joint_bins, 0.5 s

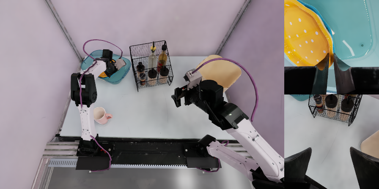R joints 34 46 55 -35 6 2, 231 -160 273, 79 43 -43, 48 -88 0, 85. L joints -6 130 103 -35 -1 49, 531 276 57, 49 -4 -87, -73 -57 -38, 8. Camera -124 8 849, 51 3 -86, 1 -100 -3

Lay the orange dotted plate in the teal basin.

128 128 128 128 128 128 255 128 129 129 127 126 127 77
